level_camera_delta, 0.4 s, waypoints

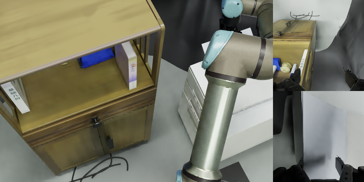R 412 1258 863, 13 94 -32, 35 -35 -87, 63. L -442 781 237, -16 88 45, -93 2 -37, 88. Camera 1215, 0 89 45, 100 0 0

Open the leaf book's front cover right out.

R497528506495499499499
